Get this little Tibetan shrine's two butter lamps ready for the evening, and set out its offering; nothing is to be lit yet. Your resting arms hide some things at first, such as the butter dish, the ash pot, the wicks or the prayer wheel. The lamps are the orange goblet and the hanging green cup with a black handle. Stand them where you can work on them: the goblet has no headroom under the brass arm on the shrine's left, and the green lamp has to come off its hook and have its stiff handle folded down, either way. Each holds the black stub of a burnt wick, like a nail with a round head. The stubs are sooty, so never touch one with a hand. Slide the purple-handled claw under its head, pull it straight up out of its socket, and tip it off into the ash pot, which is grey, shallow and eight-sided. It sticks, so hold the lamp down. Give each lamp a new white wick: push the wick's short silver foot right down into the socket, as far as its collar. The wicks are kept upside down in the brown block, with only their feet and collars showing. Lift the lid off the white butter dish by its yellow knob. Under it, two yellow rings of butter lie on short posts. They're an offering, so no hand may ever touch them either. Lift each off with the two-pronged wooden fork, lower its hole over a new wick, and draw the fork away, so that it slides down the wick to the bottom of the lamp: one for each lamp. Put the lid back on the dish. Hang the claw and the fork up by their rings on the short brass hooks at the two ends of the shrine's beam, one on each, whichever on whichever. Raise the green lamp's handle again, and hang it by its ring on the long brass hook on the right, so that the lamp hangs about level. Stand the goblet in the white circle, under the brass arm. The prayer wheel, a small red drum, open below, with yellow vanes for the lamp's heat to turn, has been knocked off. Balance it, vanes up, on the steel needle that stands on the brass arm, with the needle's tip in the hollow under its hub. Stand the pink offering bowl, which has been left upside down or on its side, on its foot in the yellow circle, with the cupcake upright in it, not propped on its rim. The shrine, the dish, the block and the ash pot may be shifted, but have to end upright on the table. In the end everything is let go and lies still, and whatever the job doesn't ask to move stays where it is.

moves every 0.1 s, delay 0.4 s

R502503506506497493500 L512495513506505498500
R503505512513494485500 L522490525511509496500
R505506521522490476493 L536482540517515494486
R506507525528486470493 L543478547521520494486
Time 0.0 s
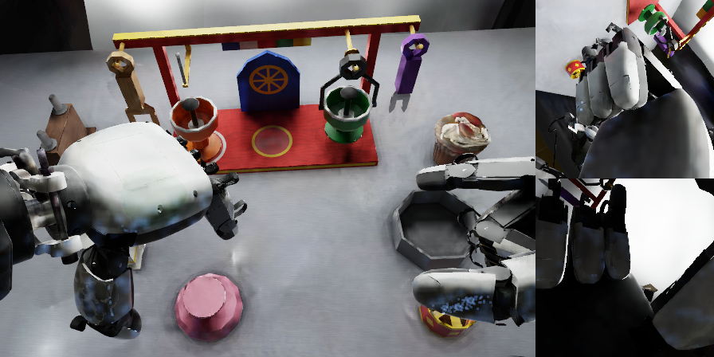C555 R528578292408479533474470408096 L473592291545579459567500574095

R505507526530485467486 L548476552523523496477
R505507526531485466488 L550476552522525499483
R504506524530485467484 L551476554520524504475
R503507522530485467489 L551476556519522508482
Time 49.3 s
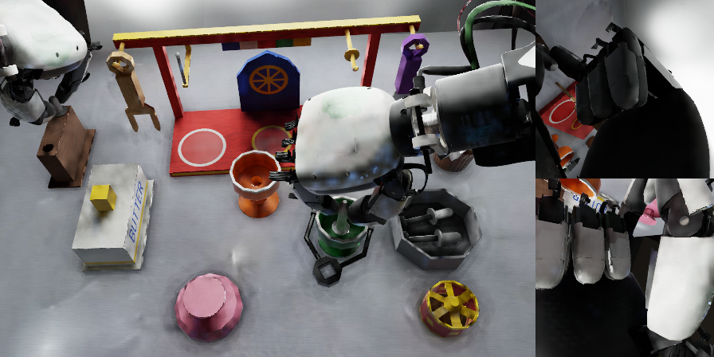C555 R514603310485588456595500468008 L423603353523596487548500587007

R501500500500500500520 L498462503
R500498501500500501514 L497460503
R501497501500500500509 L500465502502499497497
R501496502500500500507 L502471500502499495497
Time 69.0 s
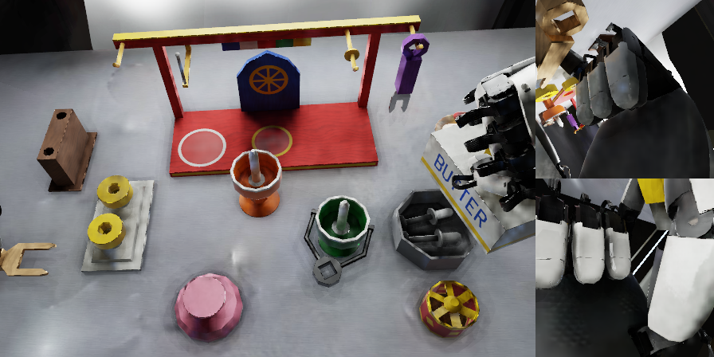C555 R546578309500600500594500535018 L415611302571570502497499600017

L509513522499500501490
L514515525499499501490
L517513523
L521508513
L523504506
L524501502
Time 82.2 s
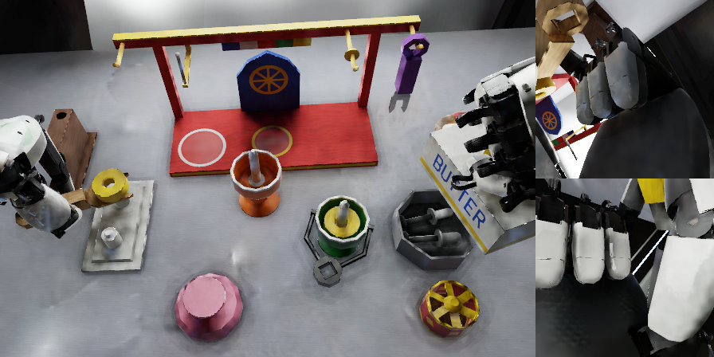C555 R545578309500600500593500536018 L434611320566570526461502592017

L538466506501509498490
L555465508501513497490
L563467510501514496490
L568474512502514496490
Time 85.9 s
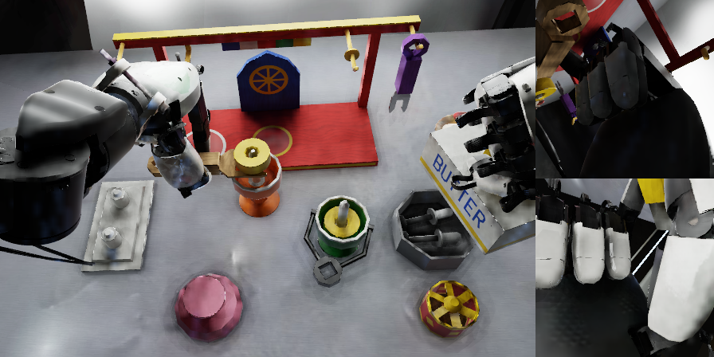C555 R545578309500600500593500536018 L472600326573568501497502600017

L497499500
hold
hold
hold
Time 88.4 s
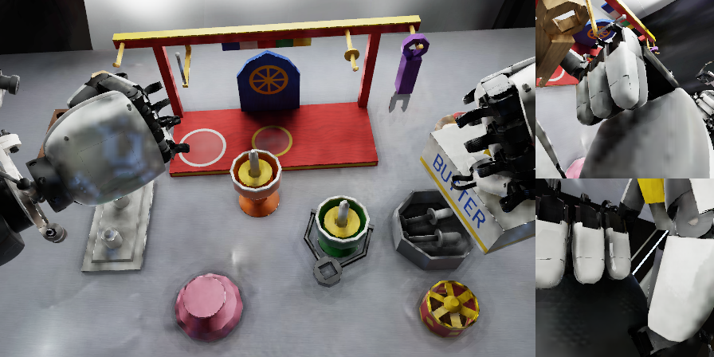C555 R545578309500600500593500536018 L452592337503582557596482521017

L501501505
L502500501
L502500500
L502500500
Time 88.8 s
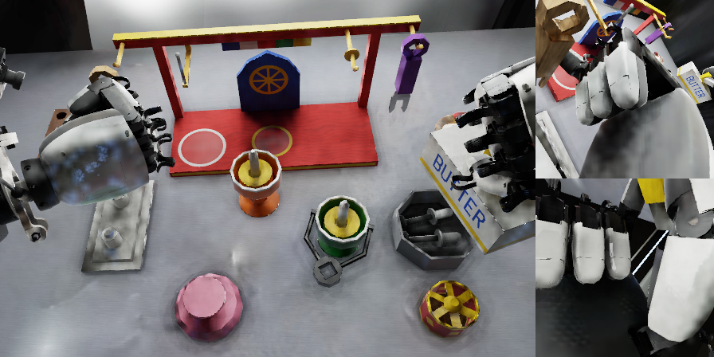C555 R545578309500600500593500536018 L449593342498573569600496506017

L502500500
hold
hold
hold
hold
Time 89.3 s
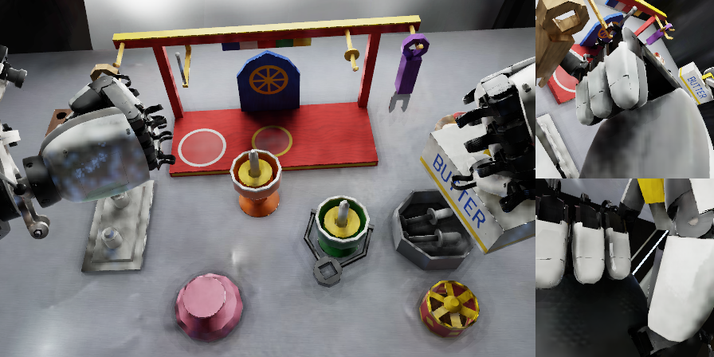C555 R545578309500600500593500536018 L450594342499572569600496506017

L501501507
L502502513
L501503516
L500503515
L499504514
L499504513
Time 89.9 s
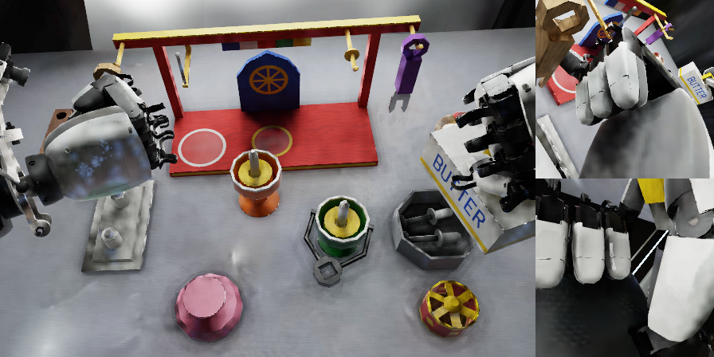C555 R545578309500600500593500536018 L450594344500573569600495505017

L499504511
L500503510
L500504507
L500506504
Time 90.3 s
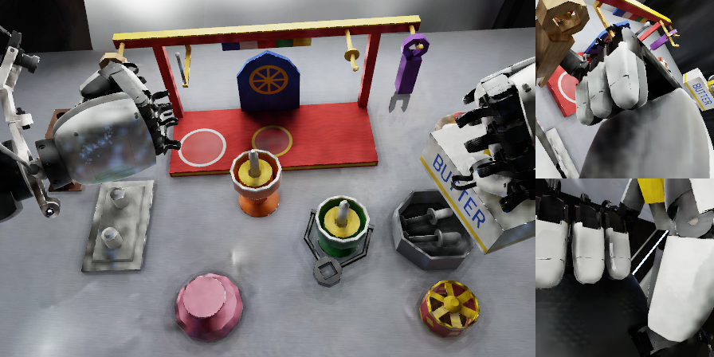C555 R545578309500600500593500536018 L450595350499573569600496506017

L501505501500500501523
L501504500500501501523
L500502500500500500517
L499501500500500500511
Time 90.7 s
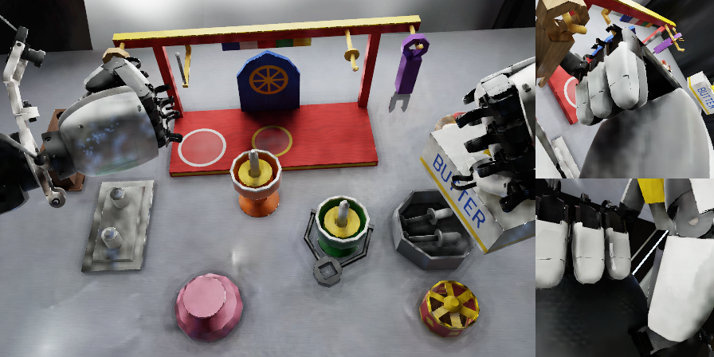C555 R545578309500600500593500536018 L450596353499572569600495506017

L500501499500500500508
L500501499500500500506
L500502499500500500505
L500501500500500500505
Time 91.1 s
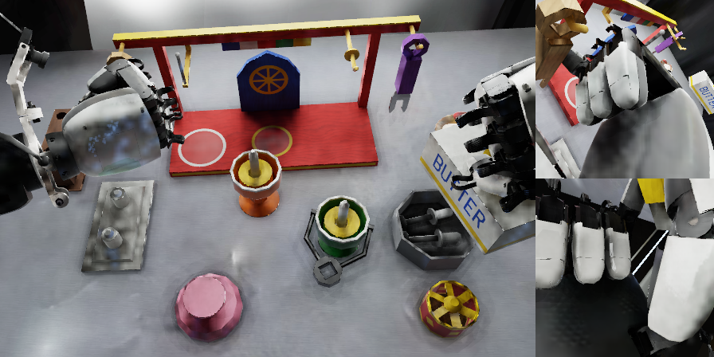C555 R545578309500600500593500536018 L450597353499572570600496505027

L500500500500500500505
L500500500500500500505
hold
L500498488
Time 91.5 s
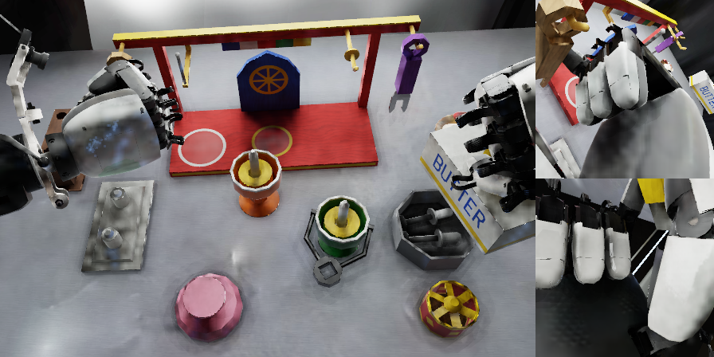C555 R545578309500600500593500536018 L450597352499572570600496505029

L501496477
L503497469
L502497469498502500500
L506497470499505500507
L511497471501508500507
L526496464502515500522
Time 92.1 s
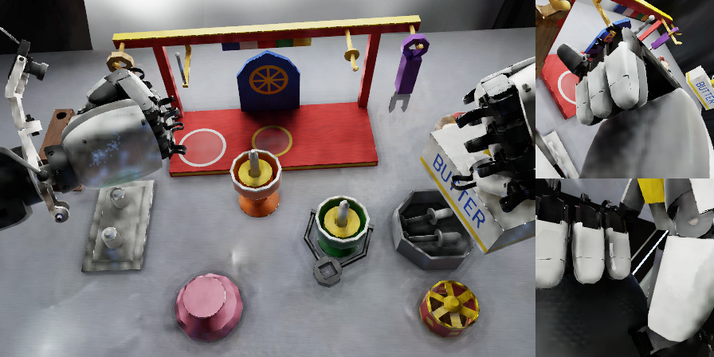C555 R545578309500600500593500536018 L452596346500571571600495505030

L539496456503521500522
L550497458504524499534
L555499463504524499528
L553504478504520499526
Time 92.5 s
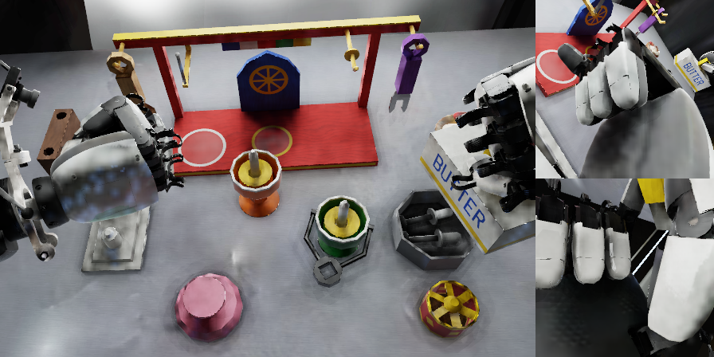C555 R545578309500600500593500536018 L455595336505570571600496496033

L553508488503517498518
L539512501502511498512
L525513511501506499508
L512509510500502499506
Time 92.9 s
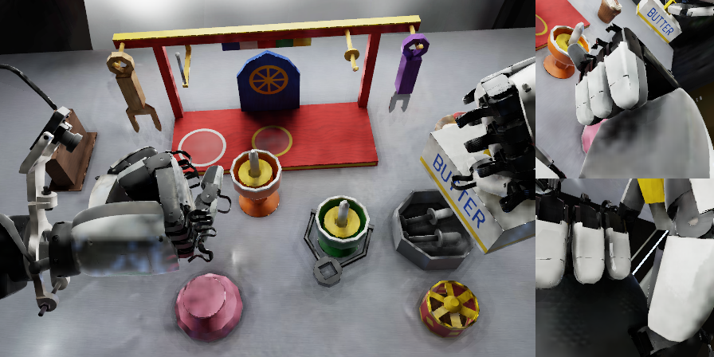C555 R545578309500600500593500536018 L475595319530566569592500461063

L505503505501500499506
L502501501500500500505
L501500500500500500505
hold
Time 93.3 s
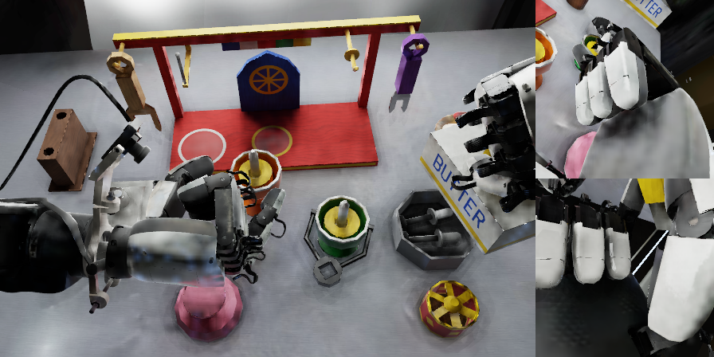C555 R545578309500600500593500536018 L486600320538565566587499451070

L503505505
L506510510
L508512513
L509513513
L507510510
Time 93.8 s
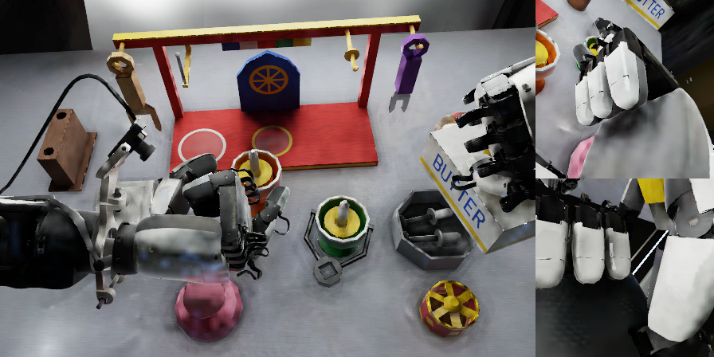C555 R545578309500600500593500536018 L487600321538564567587499451072

L506507507
L504503503500500500464
L502501502500500500464
L501501501500500500474
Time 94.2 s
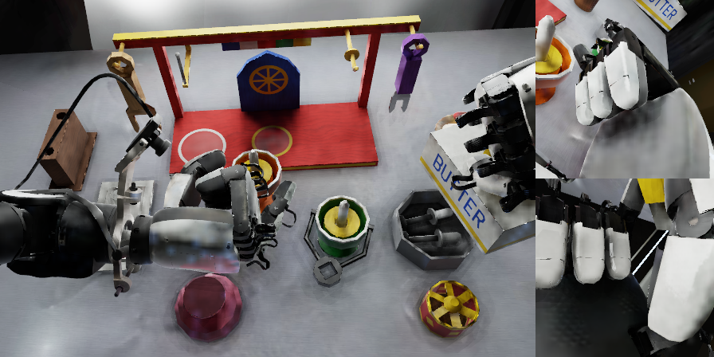C555 R545578309500600500593500536018 L489604325538564567587499451072

L500500501500500500483
L500500500500500500483
L500500500500500500483
L500492500
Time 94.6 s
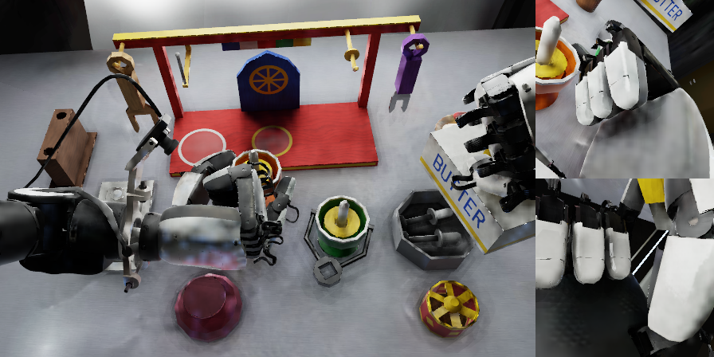C555 R545578309500600500593500536018 L490606326538564567587499451059

L500485500
L497481500500497500490
L491479502501493499490
L475484503501483500490
L463490503500474500490
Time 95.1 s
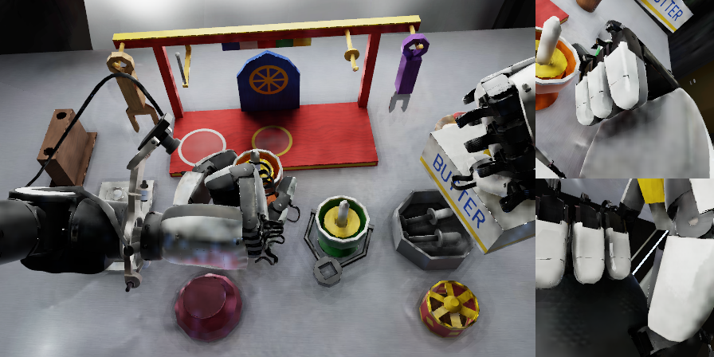C555 R545578309500600500593500536018 L491605326538565566587499451059

L458500503499471501490
L461507503498472502490
L476508507497481501490
L490506511498491500490
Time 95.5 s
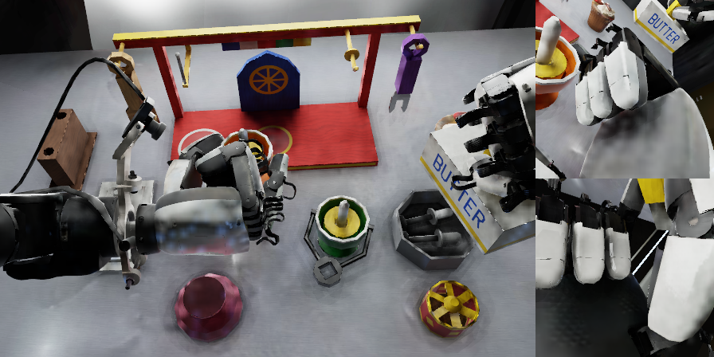C555 R545578309500600500593500536018 L483598330523562575596497473059

L497501509501496500490
L498498505
L501498501
L501498501
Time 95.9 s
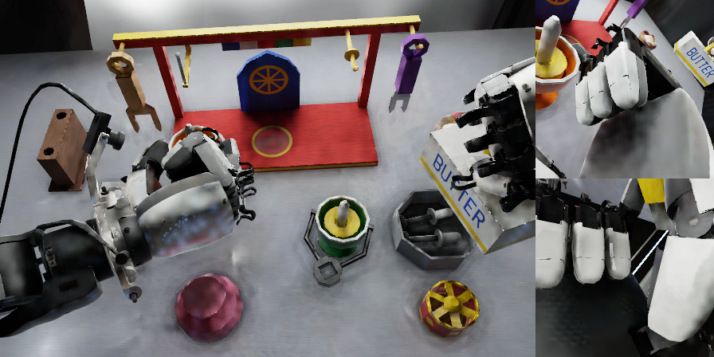C555 R545578309500600500593500536018 L472601333500565576600499501059

L501498501
L500498501
L500498500
hold
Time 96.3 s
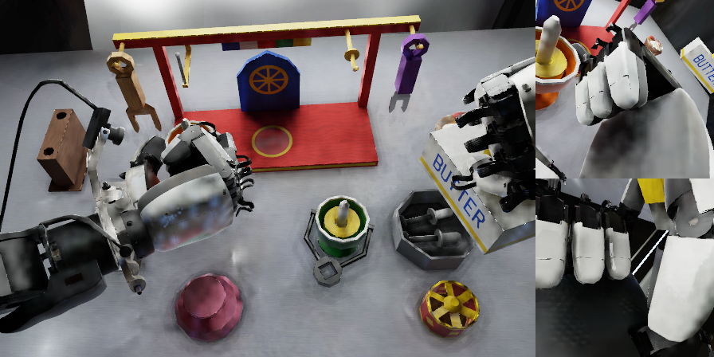C555 R545578309500600500593500536018 L471601335498565576600499504059

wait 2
L500501508
L499502515
L498502520
L497502521500500500490
L498501518
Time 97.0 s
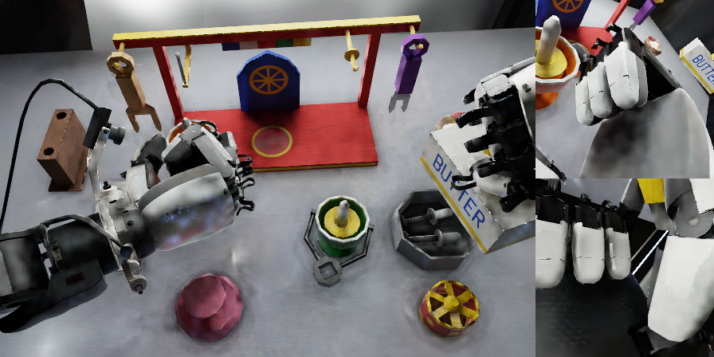C555 R545578309500600500593500536018 L471601335498564576600499503059

L498500515
L499501513
L500502512
L500503508
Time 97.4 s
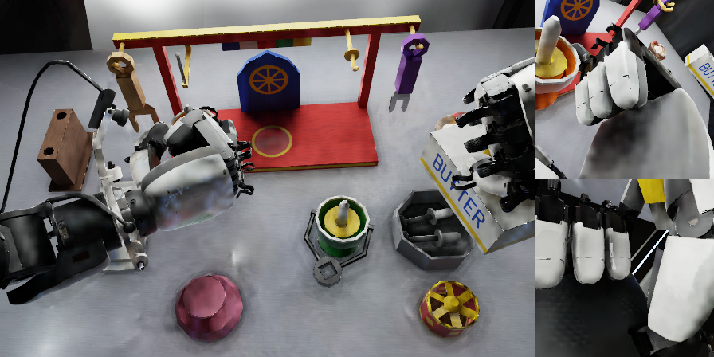C555 R545578309500600500593500536018 L471602341499565576600499503059

L500505504
L500505501500499500516
L500504500499499500516
L500503500499500501512
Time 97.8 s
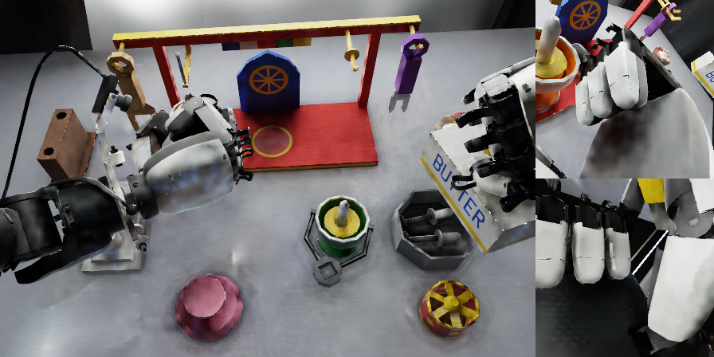C555 R545578309500600500593500536018 L470602346498565576600499503059

L499502500499500501507
L499502500499500500506
L498502500499499500505
L498502500500500501505
